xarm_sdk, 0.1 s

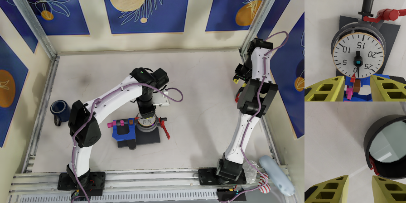R 425 -455 113, -1 -1 -100, -60 -80 1, 25. L 257 17 159, 2 0 -100, -96 -27 -2, 28. Camera -175 -7 977, 51 0 -86, -3 -100 -1
right.set_servo_cartesian([425.0, -454.9, 112.7, 179.4, 0.1, -37.2])
right.set_gripper_position(224)
left.set_servo_cartesian([256.6, 17.4, 158.7, -178.8, -0.1, -74.3])
left.set_gripper_position(254)

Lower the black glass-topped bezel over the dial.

right.set_servo_cartesian([430.7, -463.8, 100.2, 180.1, -1.6, -36.2])
right.set_gripper_position(233)
left.set_gripper_position(262)
